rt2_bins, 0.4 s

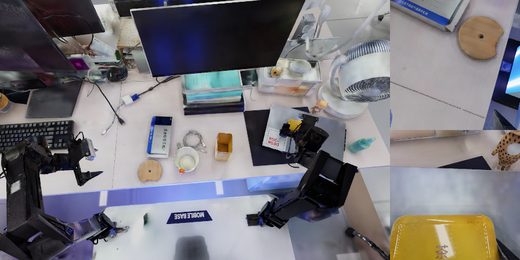R 362 -507 34, 78 -26 -57, -32 -95 0, 83. L 228 314 156, 22 -58 -79, -93 -36 1, 87. Camera 3 -45 890, 40 -1 -91, -6 -100 -2

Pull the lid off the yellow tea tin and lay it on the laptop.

0 127 128 128 130 130 128 0 128 128 128 128 128 128 0
